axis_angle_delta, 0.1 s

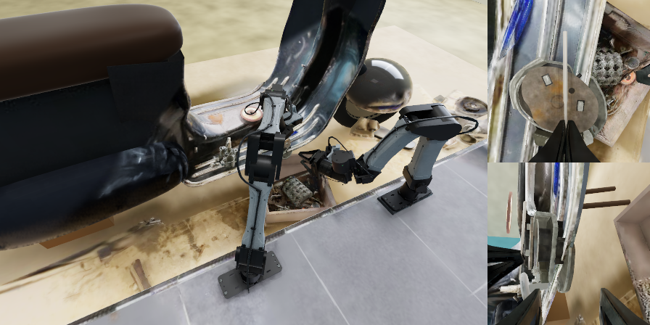R 281 -33 29, 91 31 -26, -18 -26 -95, 45. L 367 19 74, 4 -35 -94, -98 -18 2, 3. Camera -217 462 769, 59 -28 -76, -43 -90 0

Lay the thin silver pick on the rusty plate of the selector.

right gripper: 4.6
left position: 0.2 -0.5 -0.4; rotation: -0.23 -0.60 0.77 1.5; gripper: 0.0
